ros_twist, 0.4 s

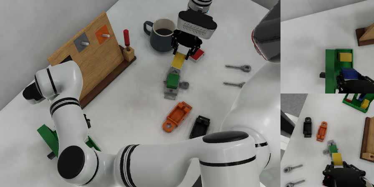R 335 -139 113, 4 20 -98, 95 30 10, 33. L 389 254 79, -2 1 -100, -16 -99 -1, 48. Camera -31 463 1079, 33 -37 -87, -75 -66 0

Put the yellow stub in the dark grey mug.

right_twist: {linear: {x: 0.119, y: -0.075, z: 0.033}, angular: {x: -0.16, y: -0.12, z: -0.01}}
right_gripper: {position: 0.022}
left_twist: {linear: {x: 0.000, y: 0.000, z: 0.000}, angular: {x: 0.00, y: 0.00, z: 0.00}}
left_gripper: {position: 0.036}
